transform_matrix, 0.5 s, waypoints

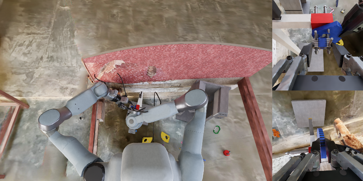R 381 41 387, 42 2 -91, 19 98 11, 11. L 430 59 386, -19 -68 -70, -96 26 1, 40. Camera 53 30 1549, 40 -1 -91, -1 -100 0
right matrix: -0.890 0.190 0.415 0.381 0.218 0.976 0.022 0.041 -0.401 0.111 -0.909 0.387; gripper: 0.011
left matrix: -0.182 -0.965 -0.191 0.430 -0.680 0.263 -0.685 0.059 0.711 0.005 -0.704 0.386; gripper: 0.040

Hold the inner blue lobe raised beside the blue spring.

right matrix: -0.890 0.189 0.415 0.381 0.218 0.976 0.022 0.041 -0.401 0.110 -0.909 0.397; gripper: 0.005
left matrix: -0.182 -0.965 -0.191 0.430 -0.679 0.264 -0.685 0.059 0.711 0.005 -0.703 0.387; gripper: 0.000
